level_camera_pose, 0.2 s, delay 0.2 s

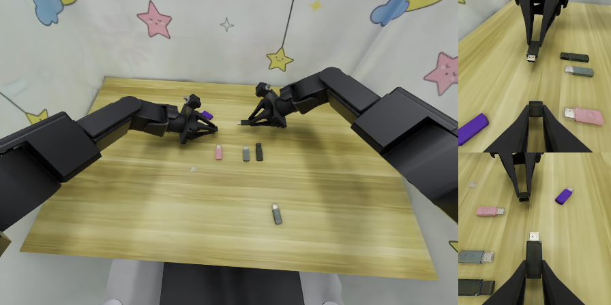R 79 498 387, -76 65 -2, -3 0 100, 17. L -48 508 364, 88 46 15, 17 -1 -98, 15. Base. Camera 547, 1 88 48, 100 -1 0
R520624347424565498497500600017 L488627341588546515517499402015 B500500500

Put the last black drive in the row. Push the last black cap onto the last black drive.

R515624347424565497497500600000 L493627342588546513516498401000
